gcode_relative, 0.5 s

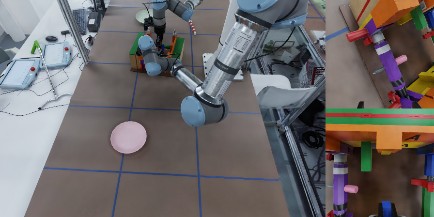R 445 -45 142, 1 0 -100, -17 -98 0, 14. L 448 130 123, -17 -43 -89, -52 -73 45, 76. Camera 377 1112 1026, 3 -58 -82, -100 -4 0

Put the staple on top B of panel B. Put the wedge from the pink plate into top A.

T1 G91 G1 X-4.3 Y0.8 Z-8.0 A0.0 B0.0 C0.0 S0.4
T2 G91 G1 X-0.1 Y0.0 Z0.4 A-1.7 B-7.2 C-14.3 S75.7
